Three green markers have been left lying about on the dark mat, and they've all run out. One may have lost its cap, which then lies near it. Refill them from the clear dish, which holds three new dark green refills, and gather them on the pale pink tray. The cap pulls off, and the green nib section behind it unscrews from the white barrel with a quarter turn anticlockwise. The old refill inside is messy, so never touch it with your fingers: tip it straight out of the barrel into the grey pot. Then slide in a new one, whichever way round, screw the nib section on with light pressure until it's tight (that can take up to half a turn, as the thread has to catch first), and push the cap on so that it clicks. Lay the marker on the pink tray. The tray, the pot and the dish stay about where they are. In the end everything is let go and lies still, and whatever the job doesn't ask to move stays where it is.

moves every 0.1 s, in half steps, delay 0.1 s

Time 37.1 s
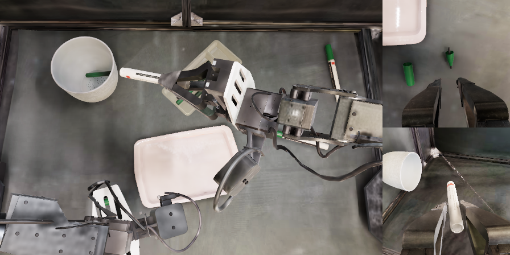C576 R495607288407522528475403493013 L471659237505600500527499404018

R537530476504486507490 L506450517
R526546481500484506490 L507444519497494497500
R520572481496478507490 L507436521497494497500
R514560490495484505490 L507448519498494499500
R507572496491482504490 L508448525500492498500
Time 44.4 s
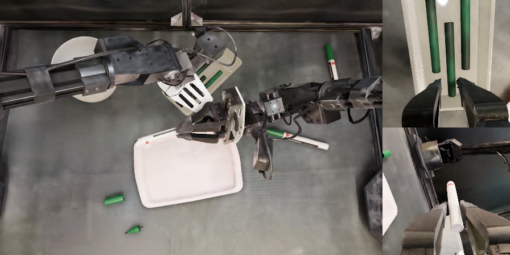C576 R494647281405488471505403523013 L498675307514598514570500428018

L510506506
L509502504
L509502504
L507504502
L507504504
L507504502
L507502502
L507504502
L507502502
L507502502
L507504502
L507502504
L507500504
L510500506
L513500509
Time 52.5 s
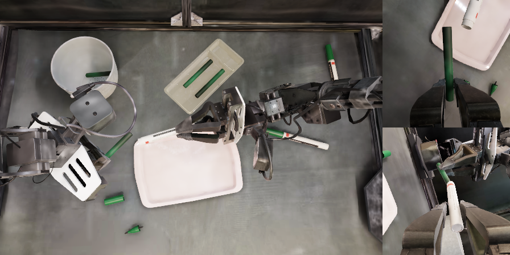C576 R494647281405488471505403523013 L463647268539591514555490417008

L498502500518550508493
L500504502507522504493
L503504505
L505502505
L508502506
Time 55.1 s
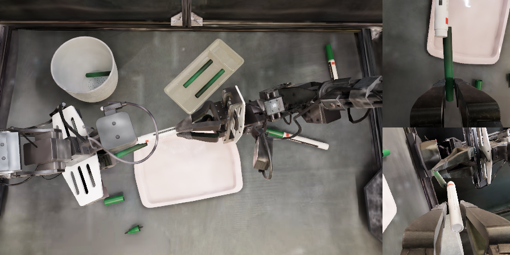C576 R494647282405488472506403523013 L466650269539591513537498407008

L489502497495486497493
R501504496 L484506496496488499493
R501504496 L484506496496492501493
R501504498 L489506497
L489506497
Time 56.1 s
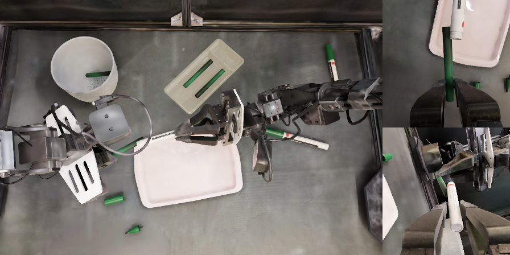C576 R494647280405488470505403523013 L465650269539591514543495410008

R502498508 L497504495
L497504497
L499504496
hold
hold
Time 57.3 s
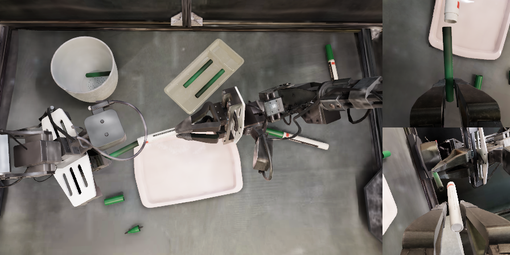C576 R494647281405488471506403523013 L461651268538591514540497408008

L491480498
L498474500
L502468501
L511470503
L520470505
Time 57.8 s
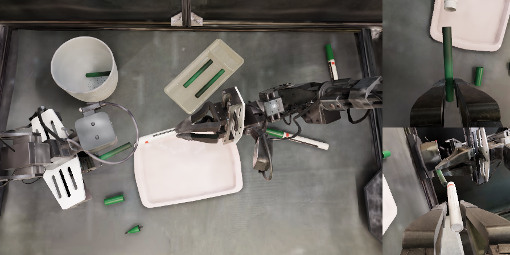C576 R494647281405488471506403523013 L459649267537592514540498408008

L520476505500502494493
L516482504
L512486505
L512486505
L512486507
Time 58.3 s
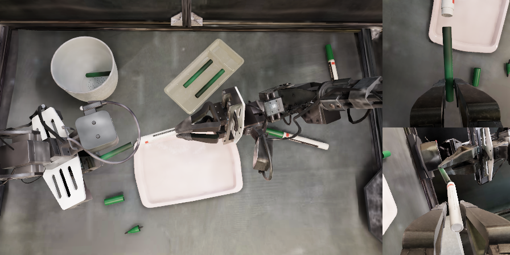C576 R494647281405488471506403523013 L460647267537592513539497408008

L512486505
L510488506
L507492504
L503494503
L501498504
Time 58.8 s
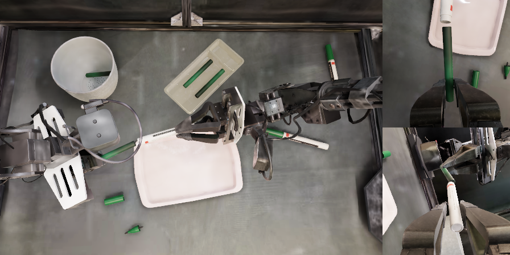C576 R494647281405488471505403523013 L461646267539591513538497408008

hold
hold
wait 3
L506502500
L511504501500498500493
L511506501
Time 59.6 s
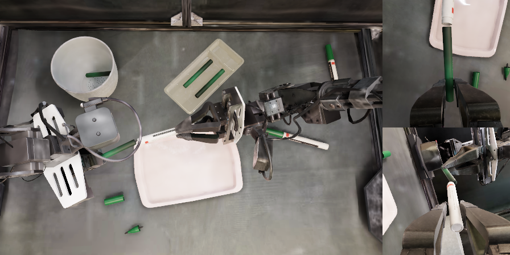C576 R494647281405488471505403523013 L462645268540591514538497408008

L511508501
L511508501
L511510501
L509510502
L506512500
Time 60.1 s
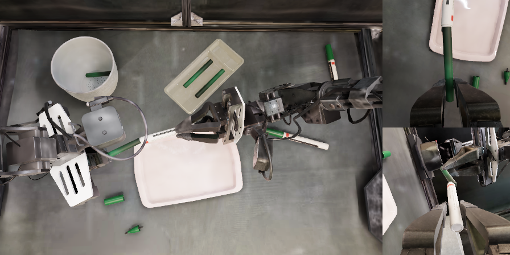C576 R494647281405488471505403523013 L464646268540591514538497408008

L506512500
L506514500
L509512502
L509510502
L504506501
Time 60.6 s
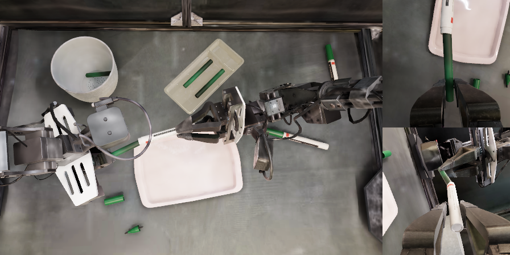C576 R494647281405488471505403523013 L465648269540591514539497408008

L502506500
L500506500
L500506498
L502506500
L500506498
L500506498
L499504496
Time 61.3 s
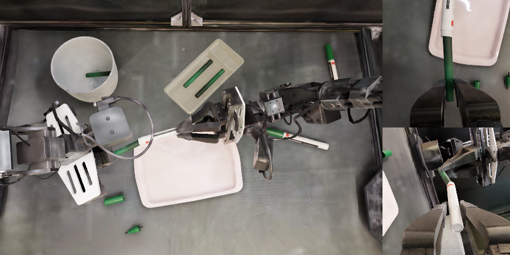C576 R494648282405488471505403523013 L466648269540591514539497408008

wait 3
L498496500496500509493
L498490499492500518493
L500484500491500523493
L500488500494500516493
L500486500491500515493
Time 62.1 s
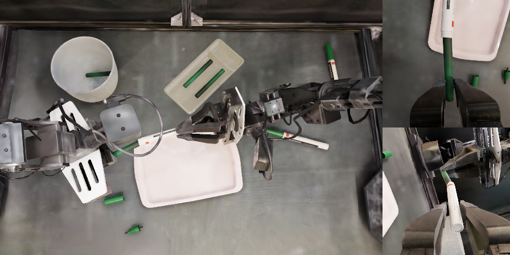C576 R494648281405488471505403523013 L466647269529595510540498408008

L500484500490500519493
L500482502489500521493
L500486500493502514493
L503490505500510506493
L505492511503516503493
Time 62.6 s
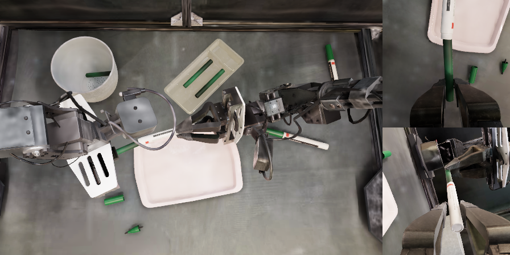C576 R494647281405488471505403523013 L466644269518598505537498407008

L505494511505518503493
L508494508502510501493
L514494507
L514494505
L514494507
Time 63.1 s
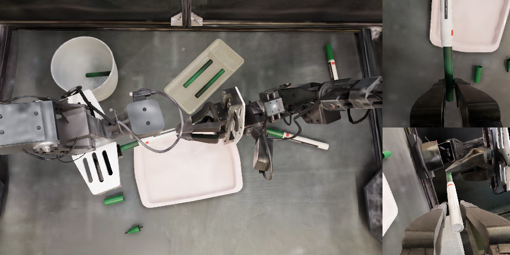C576 R494647281405488471505403523013 L468644271517598506532500405008

L514494507
L514494507
L516494506
L516492506
L514492507
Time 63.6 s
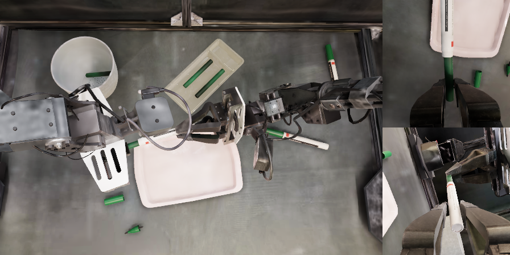C576 R494647281405488471505403523013 L471645272516598506532500405008

L514494507
L516494506
L516492506
L510492506
L505492503
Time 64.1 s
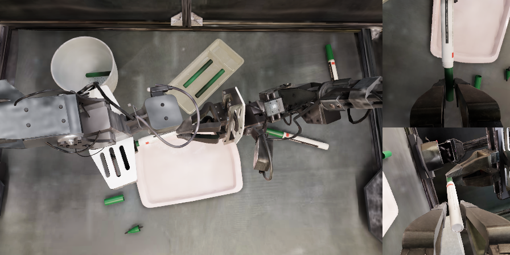C576 R494647281405488471505403523013 L473645272516599506532500405008

L502492501
L502492501
L502490501
L502490501
L502492501
L500494502
L502494501
L500494502
L500496500
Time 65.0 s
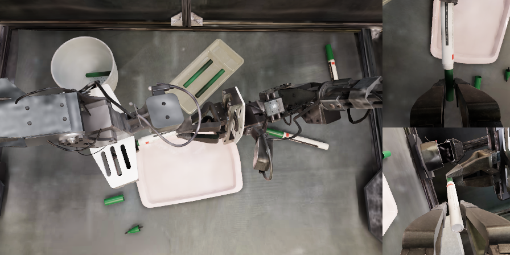C576 R494647281405488471506403523013 L473644273517598505532500405008

L500496500
L500496500
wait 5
L502500500500500498517
L500500500500500500517
L500500500500500500513
L498506500
L496506501
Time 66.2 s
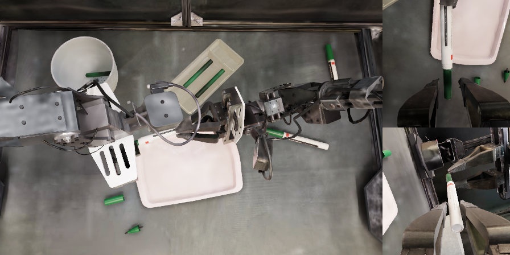C576 R494647282405488471505403523013 L474643273518598506532499405023

L498506500
L498504500
L488478495
L482450486
L482442461499504502500
L491448438498506500500
L498484420497508503500
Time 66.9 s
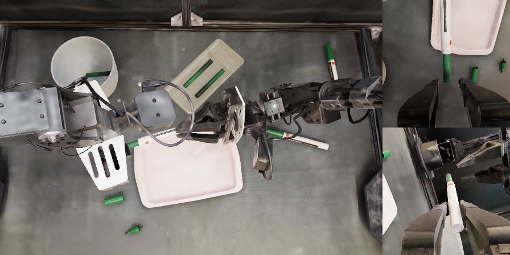C576 R494647281405488471505403523013 L470636267515599504531499405023

L501512415497510503500
L499540424497508505500
L495560431498506507500
L495550456498502507500
L494554458498502509500
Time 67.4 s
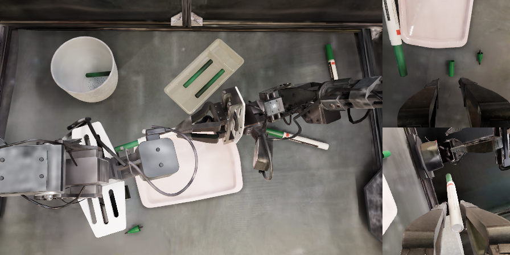C576 R494647281405488471506403523013 L471641254514599502526498404023

L492564452498502509500
L492552461498502509500
L491556455498504509500
L490566453498502509500
L491554463500500506500
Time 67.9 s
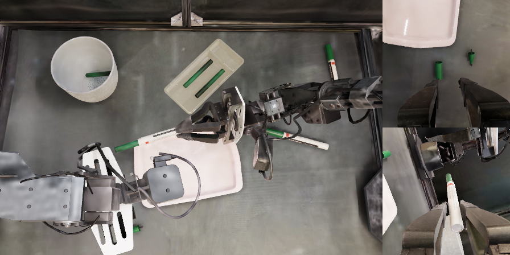C576 R494647281405488471506403523013 L471652246510599500526498404023

L490550461500502506500
L491550463500502508500
L488554462500502508500
L488540470500502508500
L488534476500502506500
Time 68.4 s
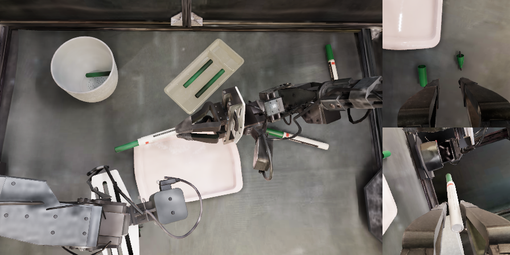C576 R494647281405488471506403523013 L471659240508600500526498403023

L488532478501500506500
L488532478
L489528480
L488528485500502506500
L488526485500502506500
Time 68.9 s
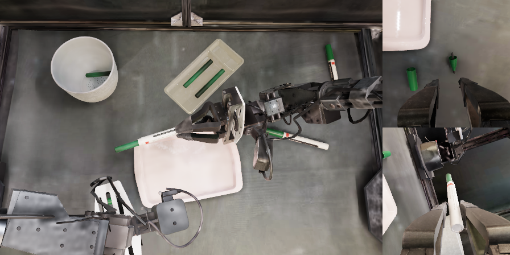C576 R494647281405488471505403523013 L472663237507600500526499403023

L488526485500502506500
L490524484
L488520486
L489514488
L488510493
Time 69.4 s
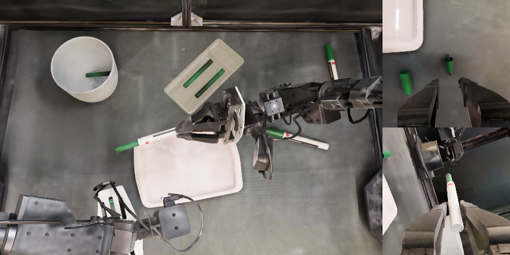C576 R494647281405488471505403523013 L472665235505600500525498403023

L486512493
L488512495
L488510495
L490510494
L493506498
L496502499
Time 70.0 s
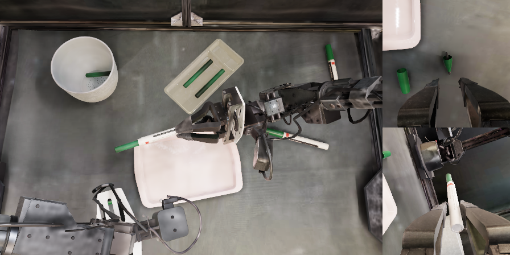C576 R494647281405488471505403523013 L470667235504600500525499403023

hold
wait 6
L507524502
L515548509502498500500
L513554509
L508546506
